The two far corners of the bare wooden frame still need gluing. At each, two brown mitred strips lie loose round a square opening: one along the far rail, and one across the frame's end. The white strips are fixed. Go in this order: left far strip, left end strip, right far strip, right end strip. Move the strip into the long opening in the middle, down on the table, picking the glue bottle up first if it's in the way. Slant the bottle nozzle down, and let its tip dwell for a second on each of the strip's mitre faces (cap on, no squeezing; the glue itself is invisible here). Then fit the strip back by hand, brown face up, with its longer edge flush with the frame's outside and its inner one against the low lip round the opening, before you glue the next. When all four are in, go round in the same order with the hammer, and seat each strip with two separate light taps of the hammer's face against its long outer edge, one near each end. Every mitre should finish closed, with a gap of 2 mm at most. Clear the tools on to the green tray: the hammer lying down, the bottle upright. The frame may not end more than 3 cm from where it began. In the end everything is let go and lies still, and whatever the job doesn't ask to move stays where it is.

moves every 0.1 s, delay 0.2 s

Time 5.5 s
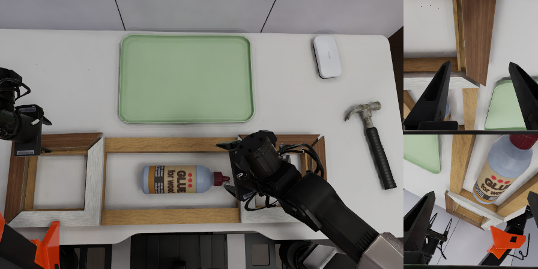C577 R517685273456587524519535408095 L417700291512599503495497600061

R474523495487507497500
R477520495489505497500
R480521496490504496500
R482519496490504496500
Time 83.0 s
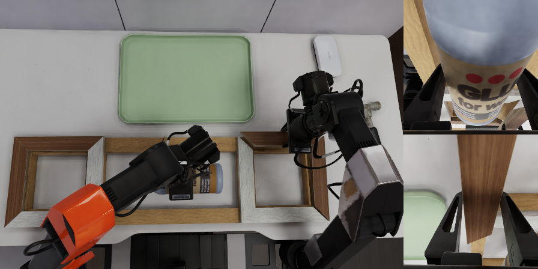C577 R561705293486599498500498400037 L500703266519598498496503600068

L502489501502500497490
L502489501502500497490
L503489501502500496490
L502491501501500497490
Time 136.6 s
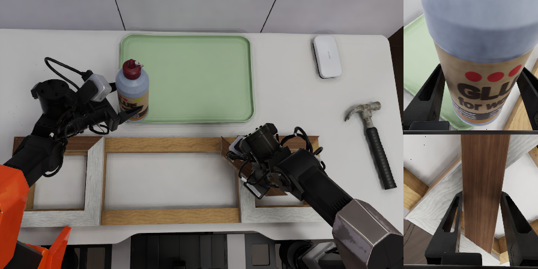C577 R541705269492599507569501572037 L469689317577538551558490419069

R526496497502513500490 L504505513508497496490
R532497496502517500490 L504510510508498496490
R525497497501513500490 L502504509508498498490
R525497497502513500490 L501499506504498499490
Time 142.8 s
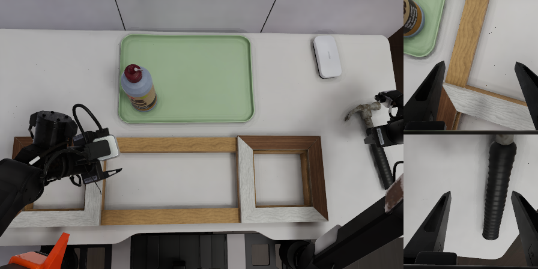C577 R625708294501600503598498520062 L458694280554581523527509404073

R510505505 L499508484493507509494
R505503501 L498509484493507509494
R503501498 L498508485493506508500
R503499498 L498508487493505507500
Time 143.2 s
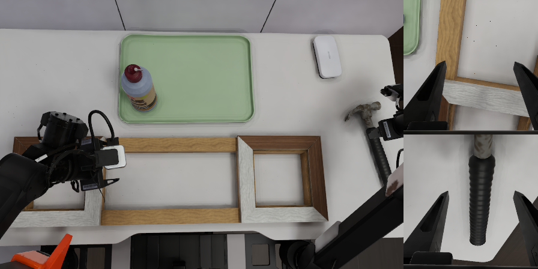C577 R629710297500600501598499521066 L458694275546588513515507401070

R502499499 L498508490494504505500
R502499499 L498508490494504506500
R501499499 L497508489494504507500
L498508488494505507500
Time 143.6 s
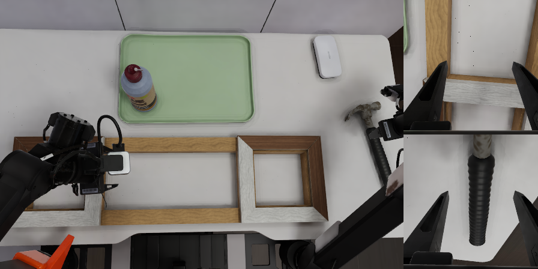C577 R630710297500600501598499521066 L458694272541591507508504400068

L498508491495503505500
L498507494496501503500
L497507495496501502500
L497507495496501502500
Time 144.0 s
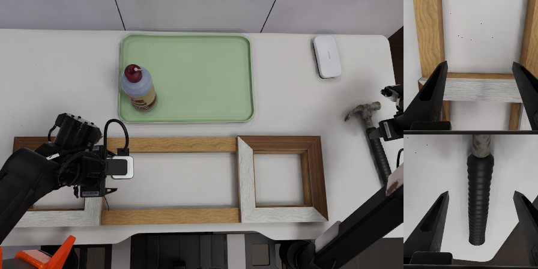C577 R630710297501600501598499521066 L458694269538593504504502400068

L497507496496500503500
L497507496496500503500
L498506497497500502500
L499503498
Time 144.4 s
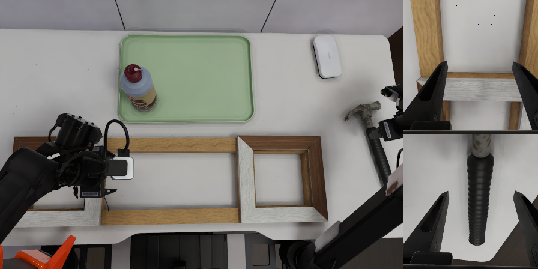C577 R630710297501600501598499521066 L458695269537593502503501400068

L499502499
hold
hold
hold
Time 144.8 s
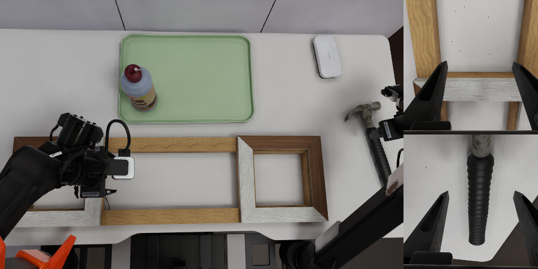C577 R630710297501600501598499521066 L458696269536593501503500400068

hold
R500509499
R501518499
R500523498
R500523497500499501500
R499519498
R499514499
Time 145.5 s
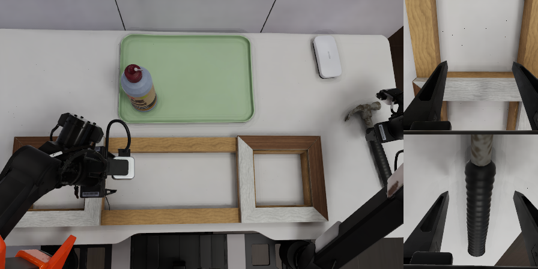C577 R630717297501600500598499521066 L458696269536593500503499400068

R499507501501500500460
R499503501501500500460
R500500502501500500460
R500499501501500500467
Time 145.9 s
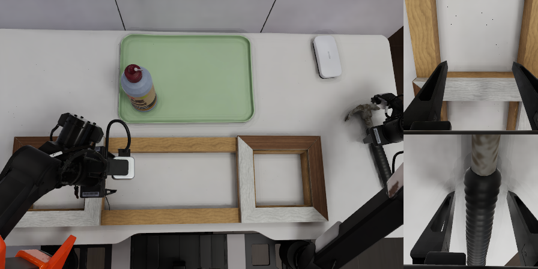C577 R630722296500600500598500522043 L458696269536593500503499400068

R500500501501500500468
R500500501501500500468
R500499501501500500468
R500488501
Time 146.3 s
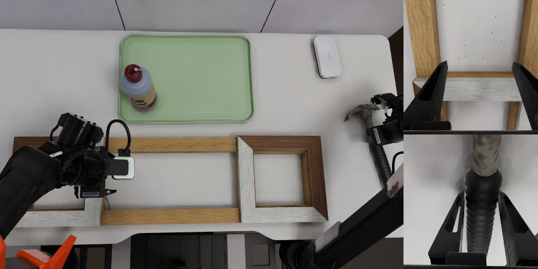C577 R630722296500600500598500522033 L458696269536593500503499400068

R499476501
R498464497
R497458495
R495462493
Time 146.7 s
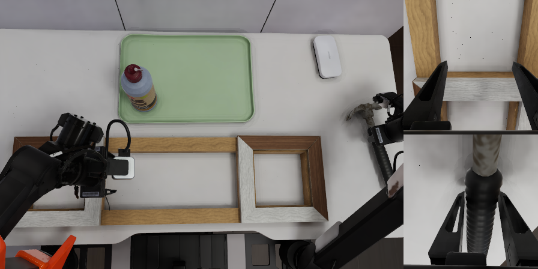C577 R630718295499600499598501522033 L458696269536593500503499400068

R495467494
R497480496
R499489499
R500494500
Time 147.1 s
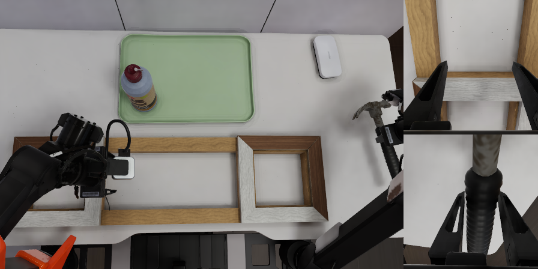C577 R628707293499600500598501522033 L458696269536593500503499400068

R500495500
R500495500
R500496500
R500496500
R500497500
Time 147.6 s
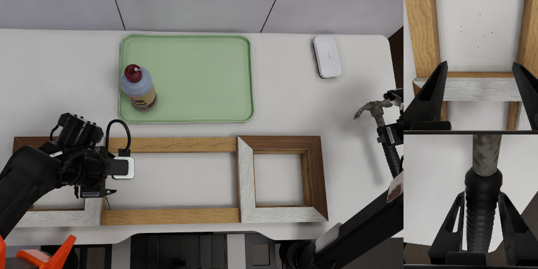C577 R628705293500600500598500522033 L458696269536593500503499400068

hold
hold
hold
hold
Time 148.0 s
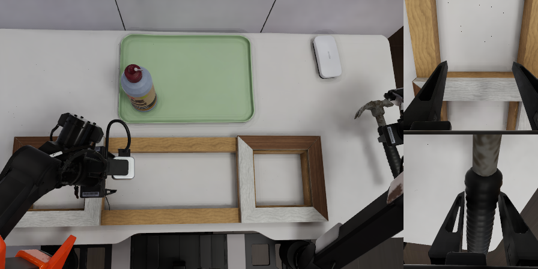C577 R628705293500600501598500522033 L458696269536593500503499400068

R485500497499506500490
R470500494499512500490
R470499494499508500490
R469497495500507500490
R467498495501512499490
R463499493500512499490
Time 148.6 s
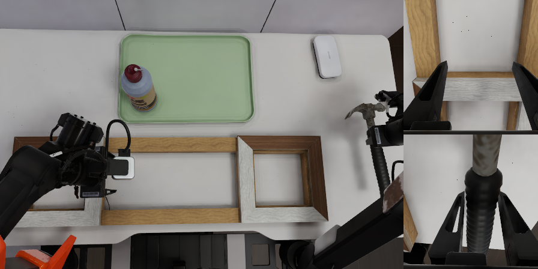C577 R619705290499600499600501507033 L458696269536593500503499400068

R460499492499510500490
R462499493500511499490
R463499493500511499490
R463499493500510499490
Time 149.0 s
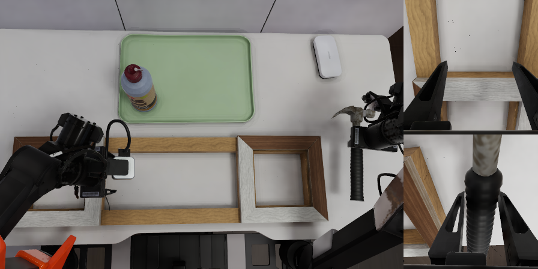C577 R606705288499600499599501487033 L458696269536593500503499400068

R462499493500511499490
R463500493500511500490
R463501493500510500490
R462501493500511499490
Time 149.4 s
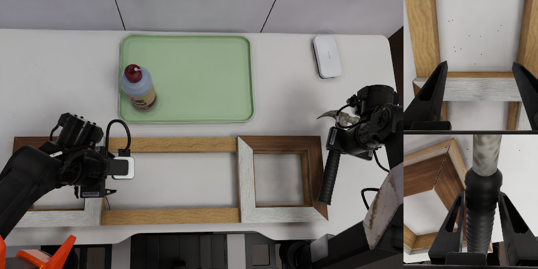C577 R591705285500600499595500468033 L458696269536593500503499400068

R462501493499510499490
R463501493499510500490
R463502493499511500490
R463502492500510500490
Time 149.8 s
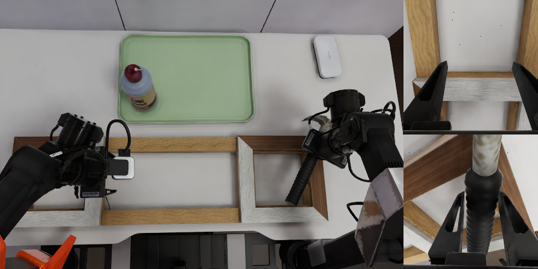C577 R579705283500600499588499452033 L458696269536593500503499400068

R462502492500510499490
R462501492500511499490
R463502493499510500490
R463502494500510500490
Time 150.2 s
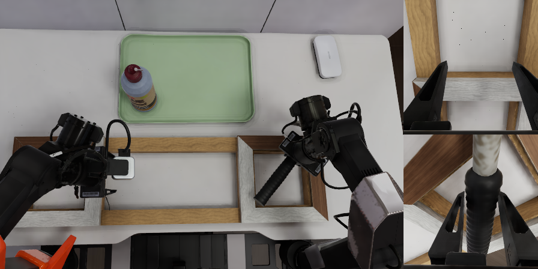C577 R563705279500600498575499434033 L458696269536593500503499400068

R462503495500511499490
R462503494499510499490
R462503494499510499490
R462504493499511499490
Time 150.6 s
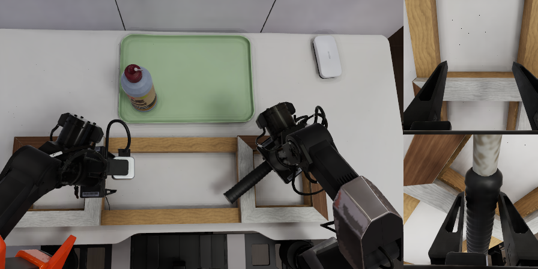C577 R549705276499600499561500420033 L458696269536593500503499400068

R463504493499510499490
R463504494499510499490
R462504494499511499490
R462505494499511499490
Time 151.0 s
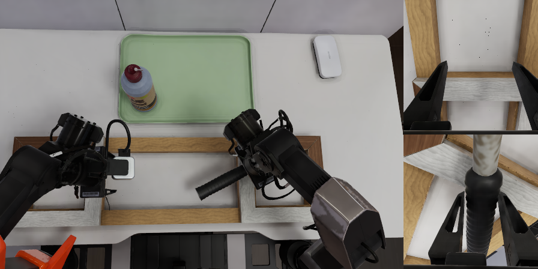C577 R535705273499600499544499410033 L458696269536593500503499400068

R462505493499511499490
R461505493500511499490
R461505493500510499490
R461506493499511499490
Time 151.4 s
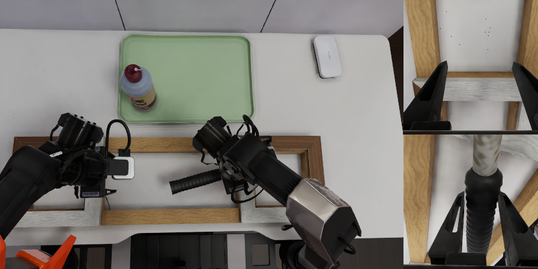C577 R521705271499600499526499403033 L458696269536593500503499400068

R461508493499512499490
R462509494500510499490
R472522495500506498490
R481535496499504498490
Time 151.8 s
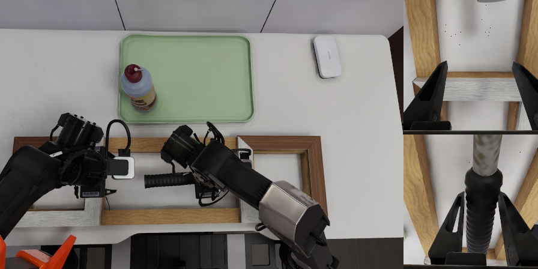C577 R507705268498600499507499400033 L458696269536593500503499400068

R491529497
R498527497
R498526499
R499523498
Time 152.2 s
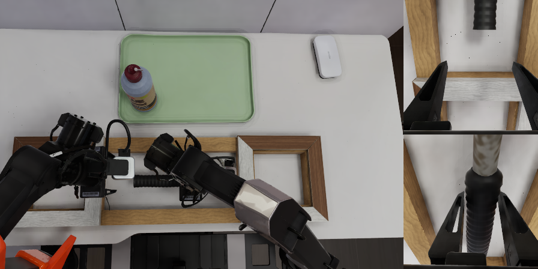C577 R501714267500600498501498400033 L458696269536593500503499400068

R500518498
R499510499500500500534
R499505499500500500534
R500503499500500500528
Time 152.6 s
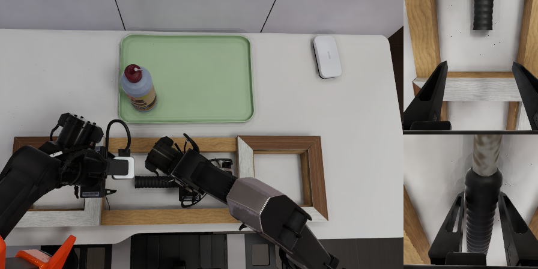C577 R501721267500600498501498400035 L458696269536593500503499400068

R500505498500500499509
R500506498
R500505498
R500503499
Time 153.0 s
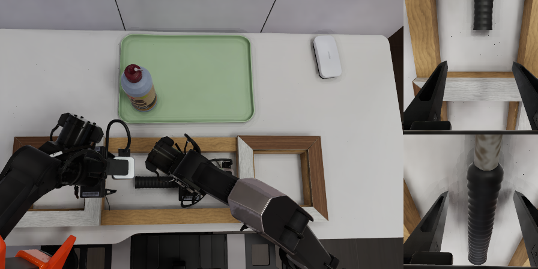C577 R500721267498600499501499400066 L458696269536593500503499400068

R501503499
R501502499
hold
R499485500
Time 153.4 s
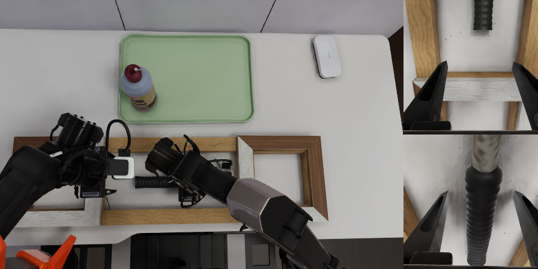C577 R500721267499600499501499400066 L458696269536593500503499400068

R500470501
R498475502
R508477502 L511503499
R520475501 L522507498
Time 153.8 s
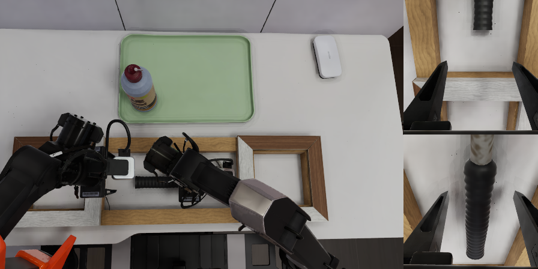C577 R501716266500600499501499400066 L458696269536593500503499400068

R523473501 L525508497
R529476503 L527509497
R534482503 L532510497
R539484503 L535512497
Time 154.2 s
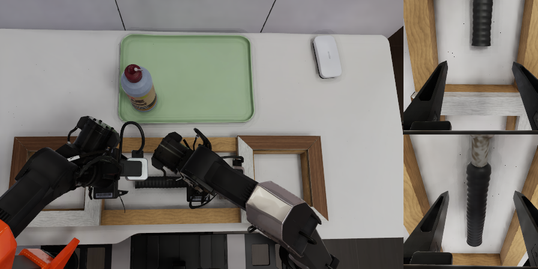C577 R507708266500600499502499400066 L465698268536593500504499400068

R527486502 L524509498500501501500
R527486502 L525509498
R532486502 L532509499
R538485503 L538512498
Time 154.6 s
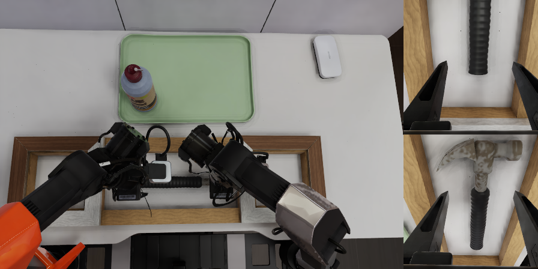C577 R519704268500600499502499400066 L476702267535594500504499400068

R524488501 L524509499
R517491500 L522509498
R516493499 L524508499
R517494499 L526508498
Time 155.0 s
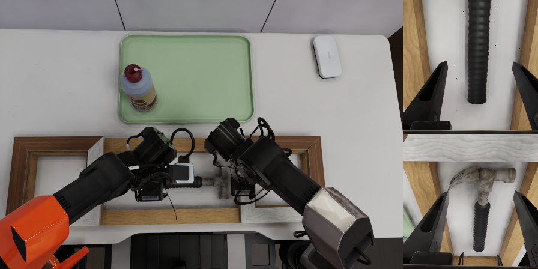C577 R529700269500600500501500400066 L487706267534594500503499400068

R514494499499502501500 L521508499
R510495499 L516506499
R506497499 L513504499
R503498499 L511503500
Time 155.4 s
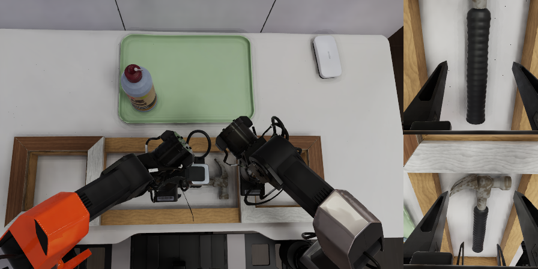C577 R534698269500600499501499400066 L495708266534594500503499400068

R501498499 L510503500
R501499499 L509503500
L509502500
L509502500500500499500
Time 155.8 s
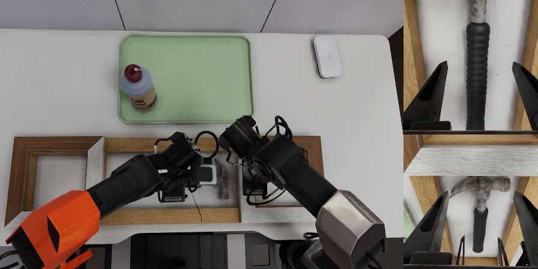C577 R535698269500600499501499400066 L499709266534594500503499400068

L509502499
L506501499
L504500500
hold
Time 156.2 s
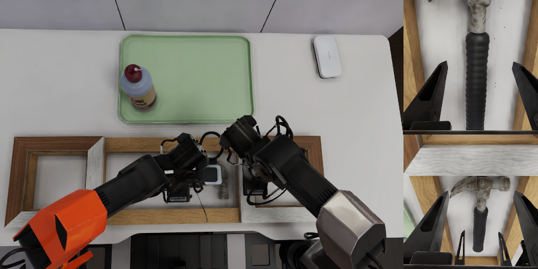C577 R535698269499600499500499400066 L502710266535594500503498400068

hold
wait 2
L502508500
L504517501
L503523500
